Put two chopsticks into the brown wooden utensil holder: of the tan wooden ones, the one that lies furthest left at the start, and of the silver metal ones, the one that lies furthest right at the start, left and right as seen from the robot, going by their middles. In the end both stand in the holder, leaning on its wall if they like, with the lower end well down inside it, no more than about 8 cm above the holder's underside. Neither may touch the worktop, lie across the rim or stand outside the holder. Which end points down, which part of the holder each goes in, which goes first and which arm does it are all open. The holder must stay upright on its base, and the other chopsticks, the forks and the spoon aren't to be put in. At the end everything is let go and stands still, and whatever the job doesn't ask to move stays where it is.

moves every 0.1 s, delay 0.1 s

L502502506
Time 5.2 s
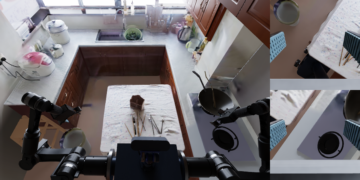C552 R643719357501595532578480560085 L396720360498595531578482559085

L504504511
L511509521
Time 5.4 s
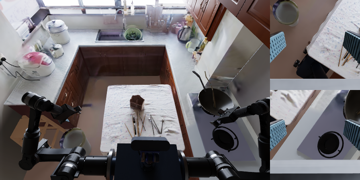C552 R643719357501595532578479560085 L396720361498595532578482559085

L517514530500501502500
L527523533499502503500
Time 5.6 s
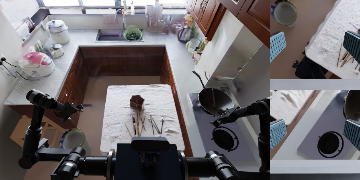C552 R643719357501595532578479560085 L399722367498595532578482559085

L536531533499502502500
L542535527499503503489
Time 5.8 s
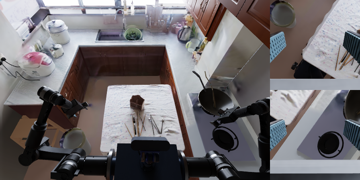C552 R643719357501595532578479560085 L405727375497595532579483559085

L544538521499503503489
L545540515499503503483
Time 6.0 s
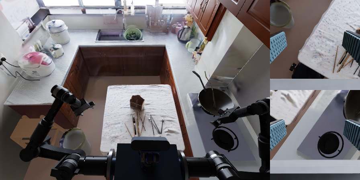C552 R643719357501595532578480560085 L414734380496595531580484558078

L546541510499503504492
L547542505499503504487
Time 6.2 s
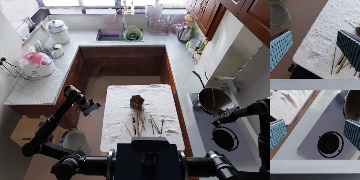C552 R643719357501595532578480560085 L426745384494595531581487557066

L546542502499503503490
L546543499499504503484
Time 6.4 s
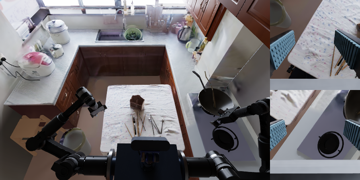C552 R643719357501595532578480560085 L434752385493595531581488557059

L546544497500504504492
L545544495500504504486
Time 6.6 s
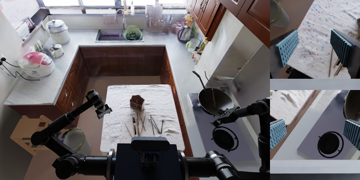C552 R643719357501595532578480560085 L444761385491595531583490555049

L545544493499504503492
L544544491499503503486
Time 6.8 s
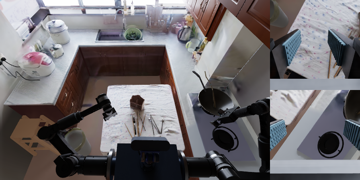C552 R643719357501595532578480560085 L453770384489594531584492554040

L544546489499504504492
L544546488499504503488
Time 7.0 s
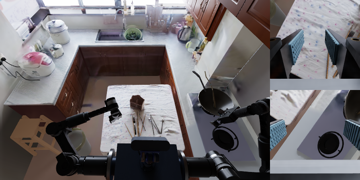C552 R643719357501595532578480560085 L464782382487594531585495552029

L542547487499503502494
L540548484499503503494
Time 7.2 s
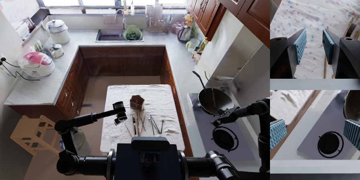C552 R643719357501595532578480560085 L473792380486594531586496551023

L538549483500503503500
L535549482500503502500
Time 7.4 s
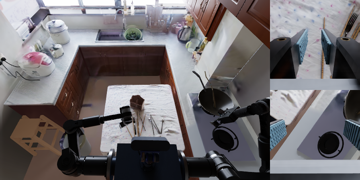C552 R643719357501595532578480560085 L479800378485594531587497550022

L534551481499503501500
L525544483
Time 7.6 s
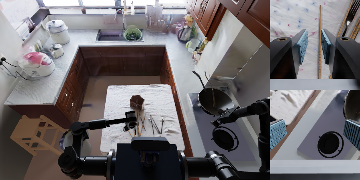C552 R643719357501595532578480560085 L486811375484594531587499549021

L518538485
L512526488
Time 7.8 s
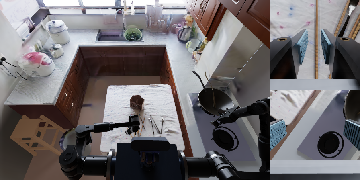C552 R643719357501595532578480560085 L490820372484594531588499548021

L506516492
L503507495
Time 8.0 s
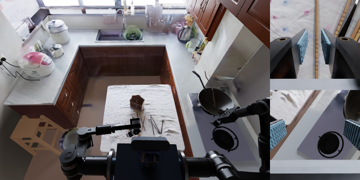C552 R643719357501595532578480560085 L492825370484594530588500548021

L502502497
L502500498
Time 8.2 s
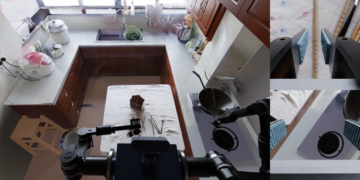C552 R643719357501595532578480560085 L492826370484594531588499548021

L502500498
L501500498
L501500498
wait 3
L503501496
L505502493
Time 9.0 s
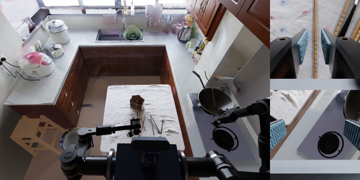C552 R643719357501595532578480560085 L493826370484594531588499548021

L505508492
L505513491500500501500
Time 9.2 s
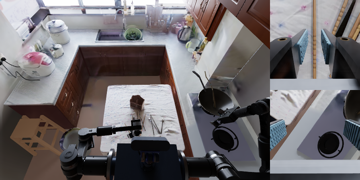C552 R643719357501595532578480560085 L494827368484594531588499548021

L503510494
L501506498
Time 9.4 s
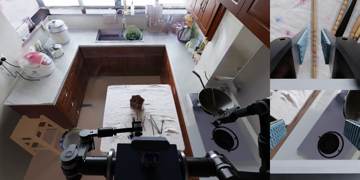C552 R643719357501595532578480560085 L495829366484594531588500547021

L500503501
hold
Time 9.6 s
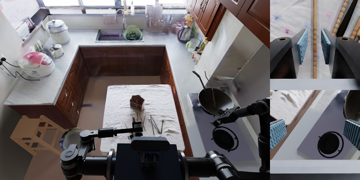C552 R643719357501595532578480560085 L495830366483594531588500548021

hold
hold
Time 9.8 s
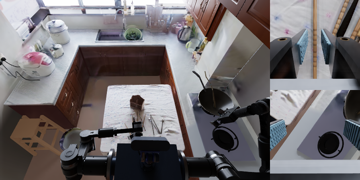C552 R643719357501595532578480560085 L495831366483594531588500548021

L500501500
L500502500
L501502500
L500502500
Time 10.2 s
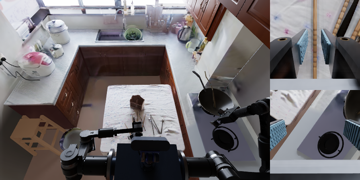C552 R643719357501595532578480560085 L495831366483594531588500548021

L500502499
hold
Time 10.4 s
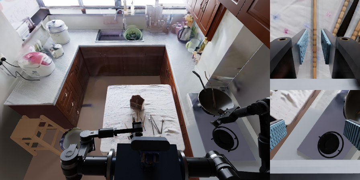C552 R643719357501595532578480560085 L495831366483594531588500548021

L500501500
L500502500
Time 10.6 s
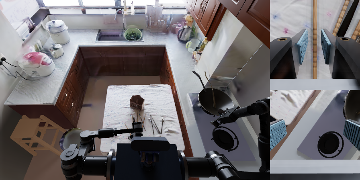C552 R643719357501595532578480560085 L495832366483594531588500548021

L500502500
L500502500
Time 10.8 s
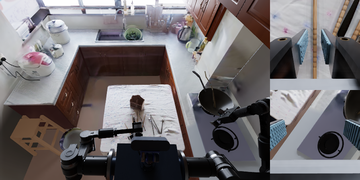C552 R643719357501595532578480560085 L495832366483594531588500548021

L500502500
L500503500
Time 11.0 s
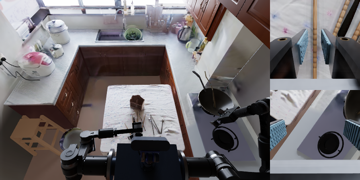C552 R643719357501595532578480560085 L495832366483594531588500548021

L500503500
hold
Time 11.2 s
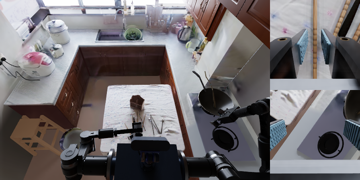C552 R643719357501595532578480560085 L495833366483594531588500548021

L500502500
L500502500
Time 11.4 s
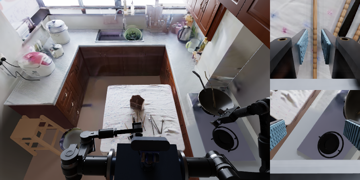C552 R643719357501595532578480560085 L495833366483594531588500548021

L500502500
L500500500
